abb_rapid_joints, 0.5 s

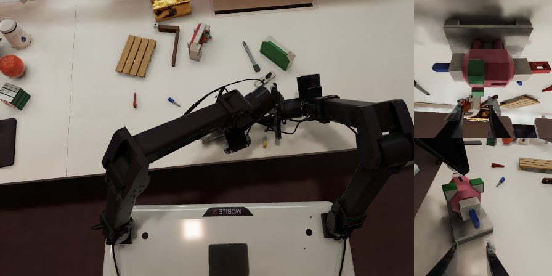R joints 10 109 51 0 -68 -58, 327 -84 65, 2 95 -32, 100 -2 1, 27. L joints -56 113 96 -63 -32 107, 309 11 120, 47 16 -87, -33 94 0, 27. Camera -36 55 902, 33 0 -95, -3 -100 -1
T_ROB_R: MoveAbsJ [10.1,109.4,51.2,0.5,-68.4,-58.2], vmax, fine, tool0;
T_ROB_R: g_MoveTo 26.7;
T_ROB_L: MoveAbsJ [-56.1,113.2,96.3,-63.1,-31.8,107.0], vmax, fine, tool0;
T_ROB_L: g_MoveTo 27.0;

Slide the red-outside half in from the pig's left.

T_ROB_R: g_MoveTo 28.2;
T_ROB_L: MoveAbsJ [-56.3,113.8,103.3,-70.0,-31.9,106.6], vmax, fine, tool0;
T_ROB_L: g_MoveTo 39.6;
